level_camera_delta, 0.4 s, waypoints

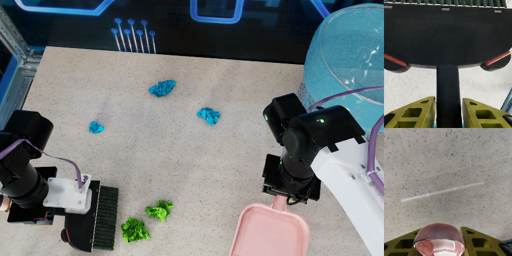R 185 622 159, 2 99 -11, 96 -5 -29, 25. L -285 630 131, -5 99 -11, 6 -10 -99, 22. Camera 759, 1 90 44, 100 -1 0

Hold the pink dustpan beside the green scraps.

R487497486503576507496 L494506500501498503495
